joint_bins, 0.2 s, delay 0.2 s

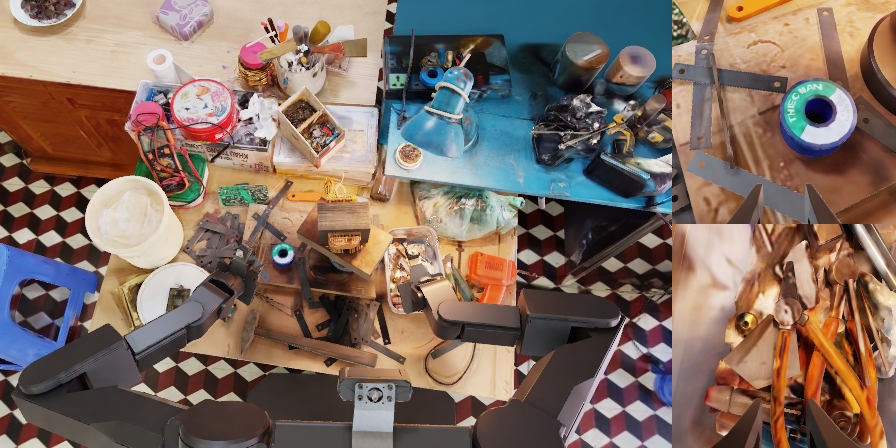R joints -50 38 91 -120 -66 -65 54, 343 -126 73, 29 12 -95, 32 -95 -2, 22. L joints 28 -62 -68 111 60 18 -18, 386 238 89, 64 -40 -66, -52 -86 1, 21. Camera 49 50 1267, 35 0 -93, 3 -100 1

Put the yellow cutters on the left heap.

128 128 128 128 128 128 128 59 128 128 128 128 128 128 128 56
